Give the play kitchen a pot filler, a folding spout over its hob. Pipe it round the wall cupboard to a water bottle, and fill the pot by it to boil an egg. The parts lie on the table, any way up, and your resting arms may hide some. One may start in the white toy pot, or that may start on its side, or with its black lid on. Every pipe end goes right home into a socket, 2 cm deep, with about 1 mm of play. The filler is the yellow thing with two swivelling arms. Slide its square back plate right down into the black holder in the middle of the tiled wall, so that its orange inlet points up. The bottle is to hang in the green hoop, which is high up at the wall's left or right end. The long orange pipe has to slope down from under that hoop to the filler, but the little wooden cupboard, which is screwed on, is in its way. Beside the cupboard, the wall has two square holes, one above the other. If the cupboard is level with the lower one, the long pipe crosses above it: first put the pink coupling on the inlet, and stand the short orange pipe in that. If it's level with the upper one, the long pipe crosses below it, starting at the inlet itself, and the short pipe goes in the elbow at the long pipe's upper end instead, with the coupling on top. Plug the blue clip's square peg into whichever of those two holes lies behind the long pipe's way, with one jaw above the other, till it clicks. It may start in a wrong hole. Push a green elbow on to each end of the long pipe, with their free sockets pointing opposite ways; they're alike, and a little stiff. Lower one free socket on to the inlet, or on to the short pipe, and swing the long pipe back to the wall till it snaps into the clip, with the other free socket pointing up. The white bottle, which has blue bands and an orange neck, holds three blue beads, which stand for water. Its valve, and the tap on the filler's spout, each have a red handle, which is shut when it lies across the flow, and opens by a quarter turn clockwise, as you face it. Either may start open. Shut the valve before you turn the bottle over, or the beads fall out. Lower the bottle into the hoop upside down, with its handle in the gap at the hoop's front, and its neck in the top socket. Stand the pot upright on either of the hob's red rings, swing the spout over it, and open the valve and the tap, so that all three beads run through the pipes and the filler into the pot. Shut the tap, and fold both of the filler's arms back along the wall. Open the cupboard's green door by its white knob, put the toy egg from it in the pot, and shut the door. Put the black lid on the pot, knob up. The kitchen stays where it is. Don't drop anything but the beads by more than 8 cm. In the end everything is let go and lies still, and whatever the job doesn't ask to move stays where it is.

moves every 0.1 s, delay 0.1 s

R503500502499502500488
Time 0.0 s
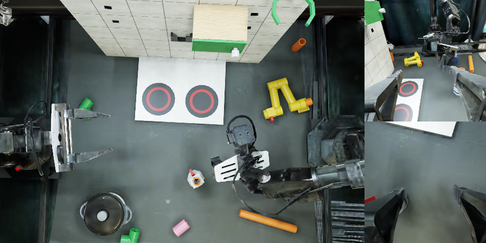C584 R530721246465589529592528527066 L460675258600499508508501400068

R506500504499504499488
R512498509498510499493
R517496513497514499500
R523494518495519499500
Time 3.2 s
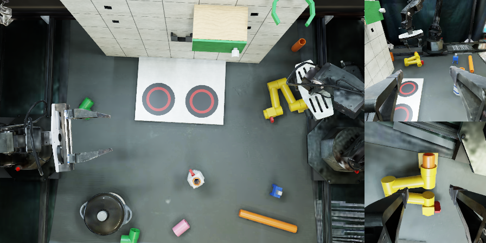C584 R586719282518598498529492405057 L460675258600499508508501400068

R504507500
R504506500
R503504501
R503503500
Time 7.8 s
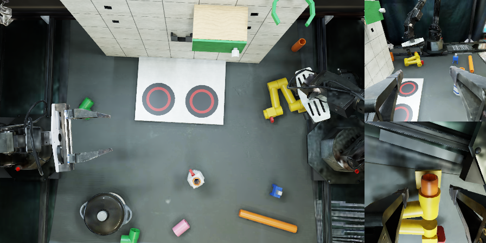C584 R591734281517598496528491404057 L460675258600499508508501400068

R500501499500500500460
R500500499500501500460
R500500500500500500473
R500500499500500500473
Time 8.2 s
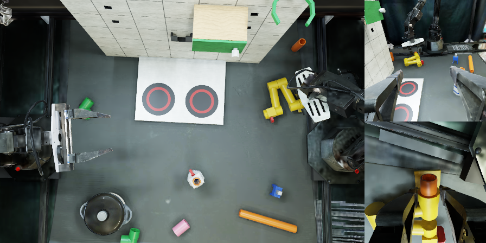C584 R591734281517598496528491404028 L460675258600499508508501400068

R500500500500500500473
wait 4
R500496500
R500492500
R497484501502500500490
R493477504503499500490
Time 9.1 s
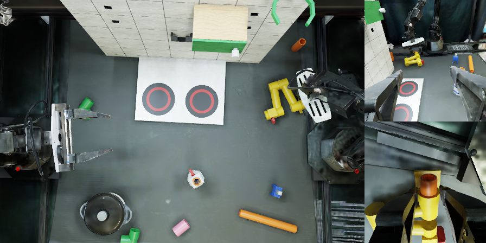C584 R592731281519598495528490404028 L460675258600499508508501400068

R484471507506496498490
R477468509509492496490
R468469511512488494490
R464472513514487493490
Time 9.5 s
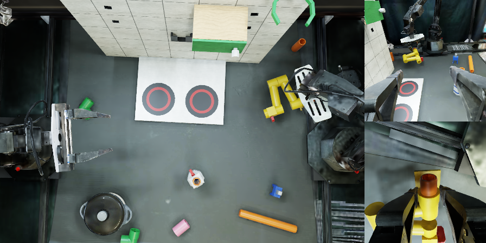C584 R587723283524597504533496406028 L460675258600499508508501400068

R461474512516486492490
R461474511516485491490
R461474510516485490490
R461474510516485491490
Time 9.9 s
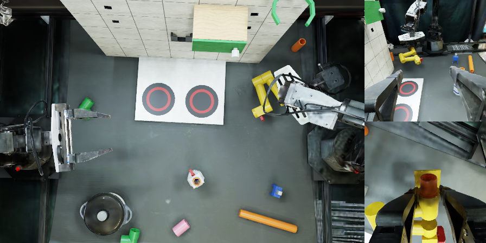C584 R575716286534591525549506413028 L460675258600499508508501400068

R462473509516485491490
R461473508516485491490
R462472508516486491490
R461472508516486491490
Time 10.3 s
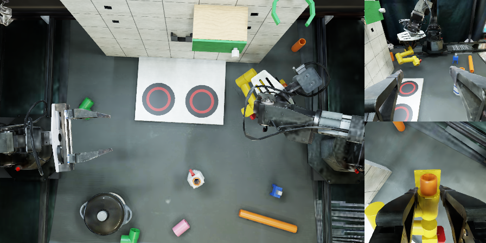C584 R564709288539580546564513424028 L460675258600499508508501400068

R461471508517486492490
R461471507517485492490
R460471508516485492490
R460471508516485491490
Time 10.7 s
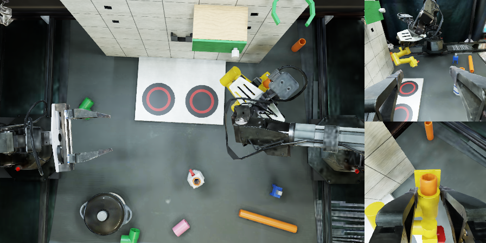C584 R553702291539564566577516439028 L460675258600499508508501400068

R459470510516485491490
R459470510516486492490
R471477506511490496490
R470478507511490496490
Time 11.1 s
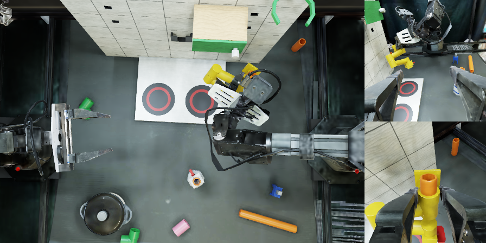C584 R541695295534548581588515454028 L460675258600499508508501400068

R466475509512489495490
R470477507510490496490
R469476507511490496490
R466474510512489495490
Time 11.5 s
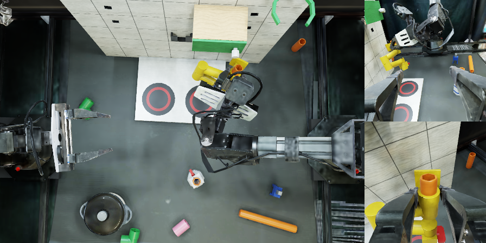C584 R531690299528535590594511467028 L460675258600499508508501400068

R468475509511490497490
R467475510511490497490
R463474513511489496490
R466474512511490497490
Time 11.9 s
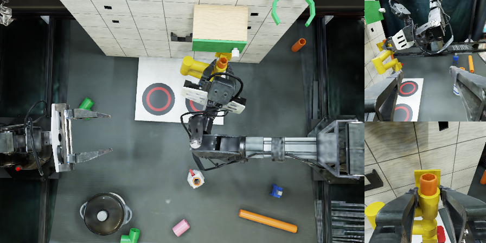C584 R522686303520524595597506478028 L460675258600499508508501400068

R466474515511490497490
R464473518511490497490
R465473519511491497490
R470475518510493498490
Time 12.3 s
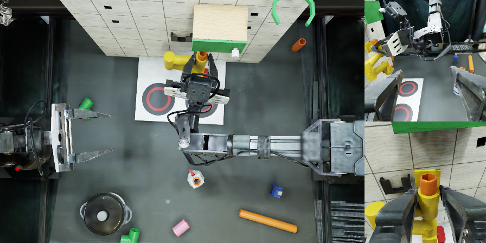C584 R511682308510512599599500490028 L460675258600499508508501400068

R474478514509493499490
R478479512507494500490
R483480509506495501490
R487484508505497502490
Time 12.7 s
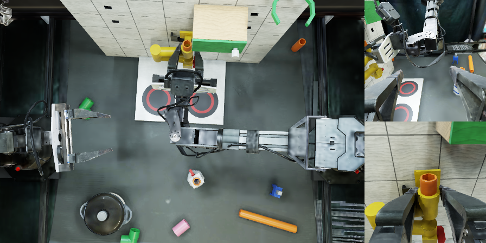C584 R503680313503504600600495497028 L460675258600499508508501400068

R490487505504497502490
R491488505504497502490
R495489503503498502490
R497490502502499503490
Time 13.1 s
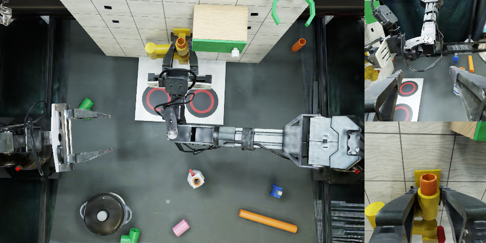C584 R501682314501502600600493499028 L460675258600499508508501400068

R498490500502500503490
R499490500502500504490
R499489500502499504490
R499487499501499504490
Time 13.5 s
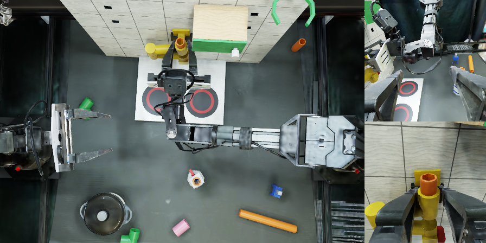C584 R500683314502501600600492499028 L460675258600499508508501400068

R499487500501499504490
R500486499501500504490
R500487500502500504490
R500487500502500504490
R500485500502499504490
R499485499501499504490
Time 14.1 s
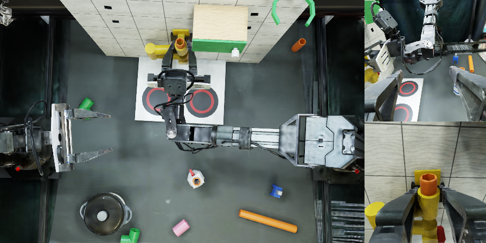C584 R500684314502502600600493498028 L460675258600499508508501400068

R499485500501499504490
R500485499501500504490
R500485499501499504490
R500485499501499504490
R500485499502500504490
R499485500502499504490
R500485500502499504490
R500485499501499504490
R500485499501499504490
R500484499501499504490
R500485499502500504490
R500486499501500504490
R500485499501499504490
R500485499501499504490
R500485499501499504490
R499485499501499504490
R500484499501499504490
R500484499502500504490
R500486499501500504490
R500487499501500505490
R500489500500500507490
R499492500500500509490
R499493500500500508490
R499494500500500507490
R500492500500500506490
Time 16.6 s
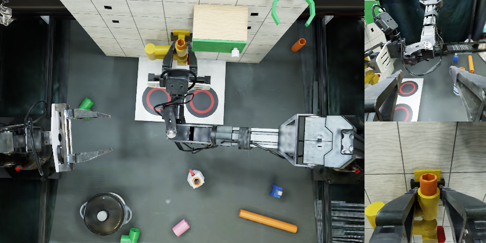C584 R501686314502503600600497498028 L460675258600499508508501400068

R499493499500500505490
R500493500501500504490
R499494499501500504490
R500493500501500504490
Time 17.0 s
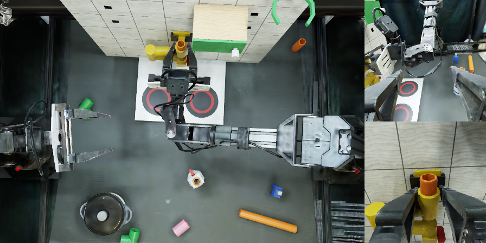C584 R500688314503504600600499497028 L460675258600499508508501400068

R499494499501499504490
R499494499502500504490
R499497499501500503490
R500500500501500503490
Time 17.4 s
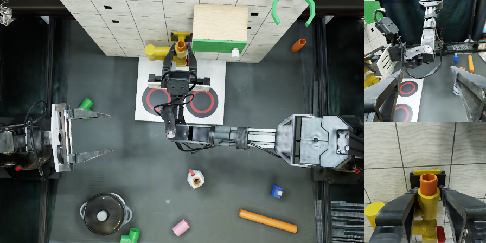C584 R500689314503502600600499497028 L460675258600499508508501400068

R500500500500500503490
R500500500500500500490
hold
hold
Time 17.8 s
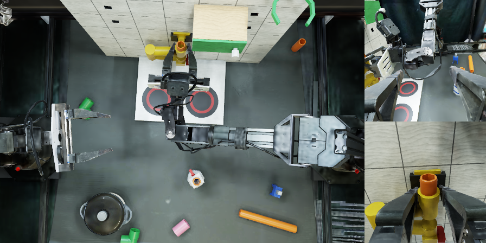C584 R500689314503500600600499497028 L460675258600499508508501400068

hold
hold
R500500500499500502514
R500500500499500502513
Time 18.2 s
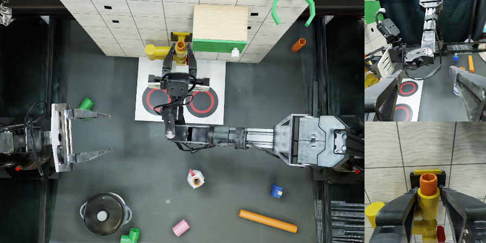C584 R500690314503501600600498497033 L460675258600499508508501400068

R500499500499500502511
R500495500
R500494500
R500495500
R500495500
R500495500
R500495500
R500495498
R500495495
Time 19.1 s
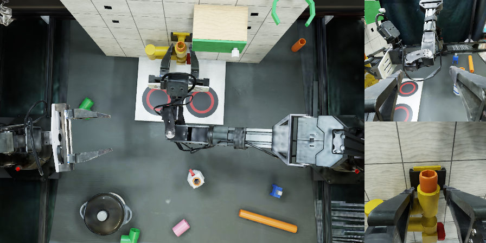C584 R500690314503501600600499497039 L460675258600499508508501400068

R499495487 L505501498500501502469
R498494479 L511502495500502504469
R499494468 L524503491501503508481
R499495461 L534503486501505510500
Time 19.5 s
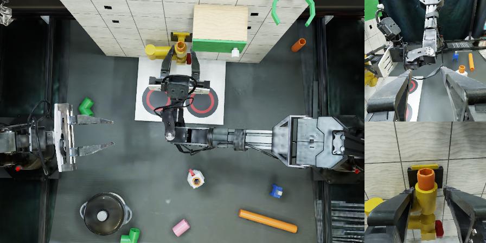C584 R501691311505501600600499495040 L463676257600504507507501400039

R500493469500497501500 L527501487500504508500
R508490477501496502500 L528502488501504508500
R516487482501496503500 L533502487501504509500
R521484483501496503500 L539503486501504510500
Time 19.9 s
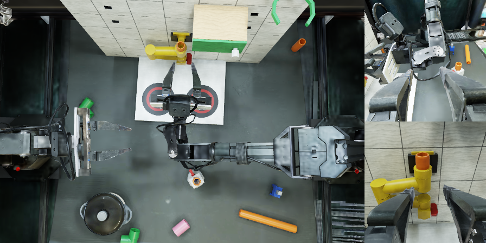C584 R504692303502502600600497498040 L474679253599517503503502400039

R528483484500495503500 L540504483502505510500
R534483486500493503500 L540504483502505510500
R538483490500492503500 L540505484501504509500
R525485493501494502500 L527500489501503505500
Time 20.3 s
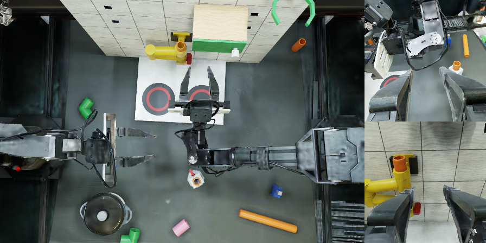C584 R515690300496503600600499504040 L487684249595530499497504400039

R525486495501494502500 L526500488501503504500
R530486495501492502500 L530502486501504505500
R537485496501491502500 L536504483501504507500
R525487496501493502500 L526500488501503504500
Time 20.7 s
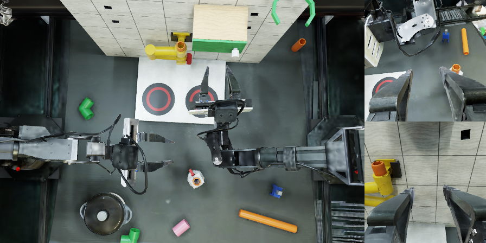C584 R526687300490502599599499510040 L497688245592539496494504400039

R525488498501492501500 L525500487500503503500
R530488500501491501500 L530502486500504504500
R537486501501489502500 L535504484500505505500
R526489501501492501500 L525500487500504503500
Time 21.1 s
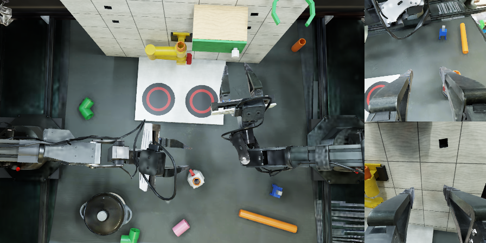C584 R537684300480502598598500520040 L507692242589546494490505401039

R523490501501494501500 L526501487500504502500
R525492502501494500500 L531502486499505502500
R529491503501493500500 L535505483499506504500
R520493502501495500500 L524499487498504502500
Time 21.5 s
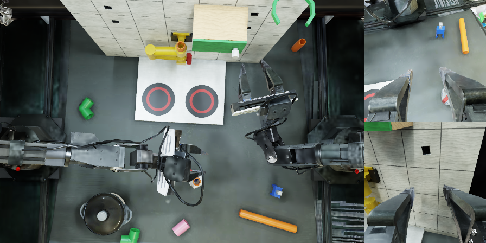C584 R547681301473502596596501527040 L518698238584553490485505401039

R513495501501496500500 L524499487497503501500
R510497501501497500500 L529501486497504501500
R511496501501497500500 L535504483498505501500
R507497500 L525497487498504500500
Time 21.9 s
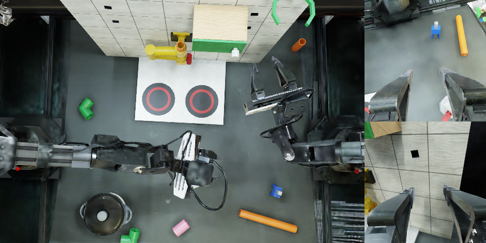C584 R551680302470502595595501530040 L526704234582556486481503402039

R503498500 L524497487498504500500
L529499486498505500500
L534504484498506500500
L524498489499504499500
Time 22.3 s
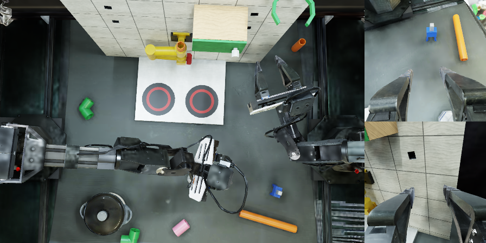C584 R551680302469502595595502531040 L535710230578559481476500403039

L524496490498504498500
L529497488498505498500
L534501486498505498500
L524494491498504498500
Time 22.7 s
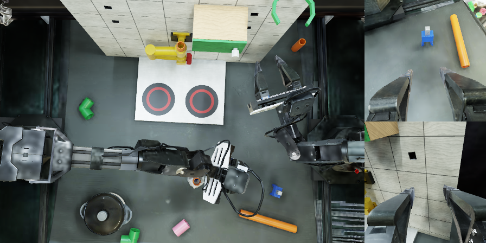C584 R551679302468501595595501532040 L544716226576560476471498404039

L523492491498504497500
L524492492498504496500
L524494491498504497500
L519489493498503497500
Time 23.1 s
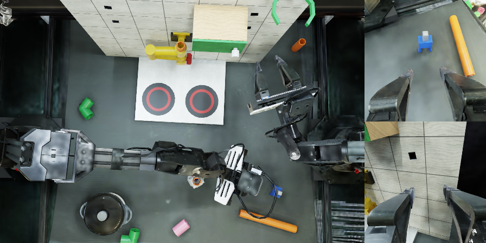C584 R551679302468501595595501532040 L551722223574561471467496406039

L516486494499502496500
L515484495499502496500
L514483494499502496500
L512483496499501496500
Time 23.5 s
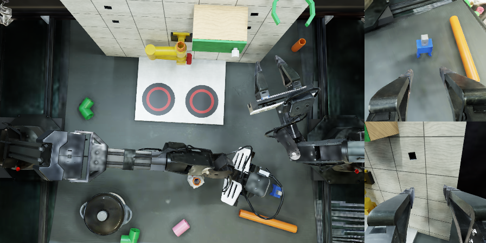C584 R551679302468501595595501532040 L555725222573561469465495407039

L510481497499501496500
L509479496499501496500
L509479494499501496500
L508479495499500496500
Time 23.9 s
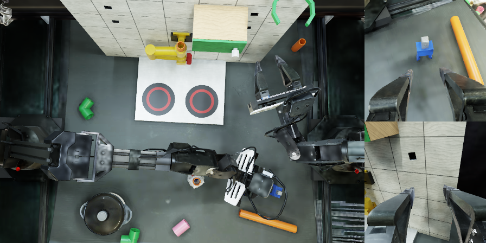C584 R551679302468501595595501532040 L557727221573561469464495407039

L507479495499500496500
L507478493499501496500
L506477493499501496500
L504476494499501496500
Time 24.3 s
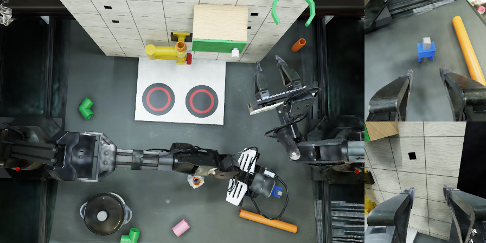C584 R551679302468501595595501532040 L558728221573561469464495407039

L504474495499501496500
L503474495499501496500
L503475494500501496500
L503475493499501496500
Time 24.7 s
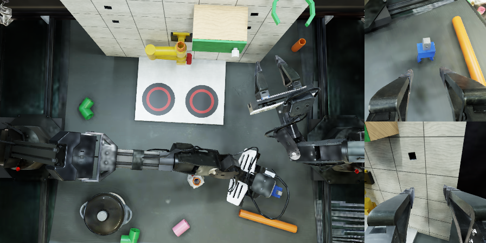C584 R551679302468501595595501532040 L558728221573561469464495407039

L503474494499501496500
L503474495499501496500
L503474494499501496500
L503475494499501496500
L503475494500501496500
L503474494499501496500
L503474494499501496500
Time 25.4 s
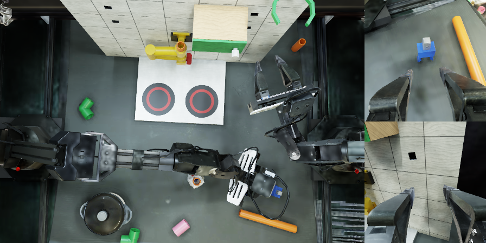C584 R551679302468501595595501532040 L558728221573561469464495407039

L504474495499500496500
L504474494499501496500
L504473495499501495500
L504474495499501495500
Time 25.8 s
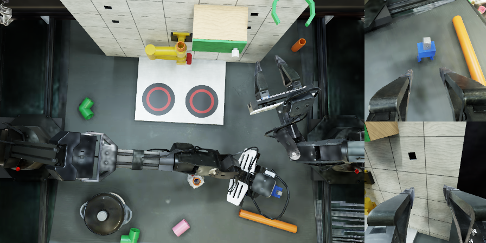C584 R551679302468501595595501532040 L558728221573561468464494407039

L503474494500501496500
L503475495500501496500
L503475494499501496500
L503475495499501496500
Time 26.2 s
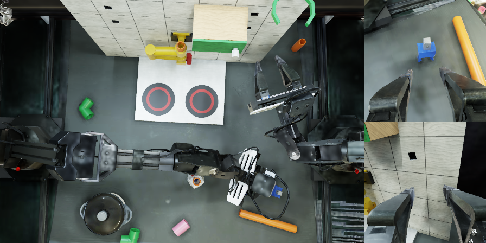C584 R551679302468501595595501532040 L559728221573561469465494407039

L503475494499501496500
L503475494500501496500
L503475494500501496500
L503475494500501496500
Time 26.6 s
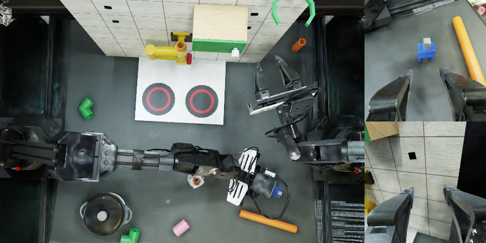C584 R551679302468501595595501532040 L559728221573561469464495407039

L504474496499501496500
L503474494499501496500
L505474494499500495500
L506474492499500495500
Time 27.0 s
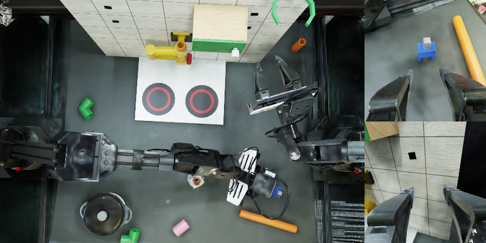C584 R551679302468501595595501532040 L559728221573561469465495407039

L511471492500499495500
L513471489500499496500
L515470486501499495500
L517471486502499495500
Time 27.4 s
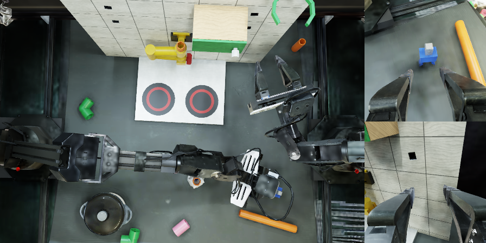C584 R551679302468501595595501532040 L562727220574561471468495406039

L517471487502499494500
L516473488503499494500
L512473490502500495500
L510474491501500495500
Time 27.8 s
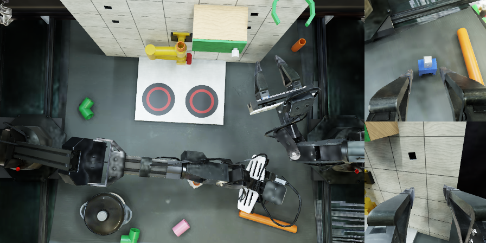C584 R551679302468501595595501532040 L566728218575561475470498405039

L510473492501500495500
L509473491500500495500
L510473492500500495500
L510473491500499495500
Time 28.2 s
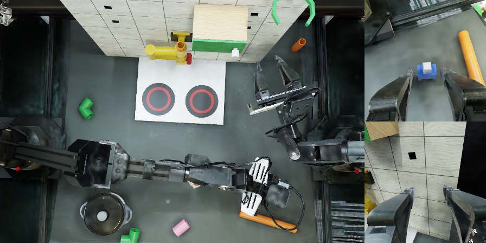C584 R551679302468501595595501532040 L568728217576560476471499404039

L508472493500500495500
L506473491500501495500
L506471492500500495500
L506471493500500495500
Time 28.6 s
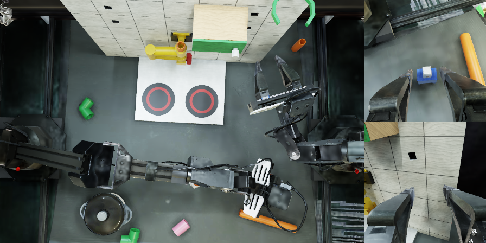C584 R551679302468501595595501532040 L570729216576560477472500404039

L504471495500500496500
L503471494499501496500
L503470494499501496500
L504471494499501495500
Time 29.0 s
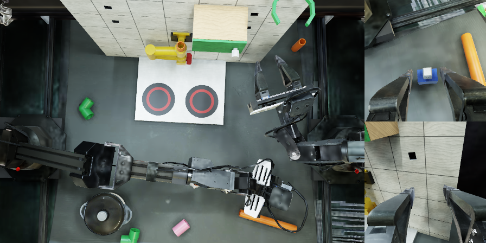C584 R551679302468501595595501532040 L570729216576561478472500404039

L504470494499501495500
L504470495499501495500
L504470494499501495500
L503470495500501495500
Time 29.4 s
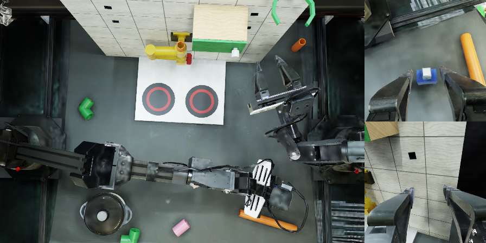C584 R551679302468501595595501532040 L570729216576561478472500404039

L503470495500501495500
L503470495500501495500
L503470494500501495500
L503470494500501495500
L503469495499501495500
L503469495499501495500
L503470494499501496500
